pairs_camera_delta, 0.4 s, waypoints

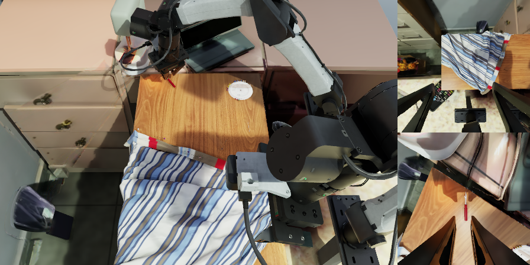R -94 -181 1026, -9 45 89, 83 -45 32, 28. L 93 113 514, -47 49 73, -1 -84 55, 98. Camera 797, 0 -56 -83

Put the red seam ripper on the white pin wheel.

R: position x=+10 y=+18 z=+25 rotation rx=-0.6 ry=+1.5 rz=-1.5 grip=+1 | L: rotation rx=+0.0 ry=+0.0 rz=+0.1
